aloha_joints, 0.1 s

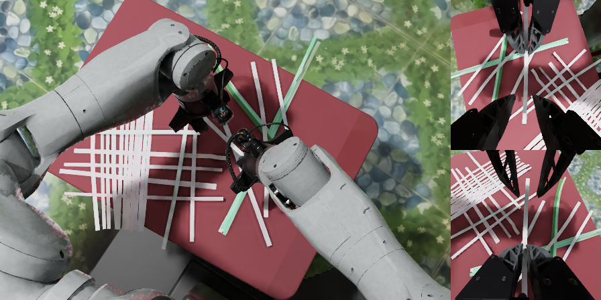R joints -49 -79 -1 -69 32 37 13, 313 111 83, 7 41 -91, 99 -17 0, 7. L joints 78 -54 -57 -81 36 5 -73, 333 208 106, -4 -25 -97, -98 18 0, 29. Camera 127 36 1172, 16 11 -98, 56 -83 0
[1.361, -0.939, -1.004, -1.413, 0.627, 0.082, -1.266, 0.37, -0.861, -1.375, -0.026, -1.196, 0.566, 0.642, 0.229, 0.09]

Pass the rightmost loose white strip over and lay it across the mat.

[1.361, -0.959, -0.986, -1.380, 0.642, 0.063, -1.241, 0.38, -0.861, -1.375, -0.026, -1.196, 0.566, 0.642, 0.229, 0.02]
